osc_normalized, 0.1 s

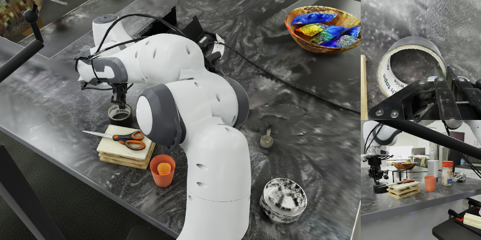R 486 488 44, 0 0 -100, 97 25 0, 8. Camera -195 -1 856, 63 24 -74, 37 -93 1

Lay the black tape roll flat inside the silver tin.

[0.000, 0.001, 0.037, 0.000, 0.000, 0.000, 1.00]
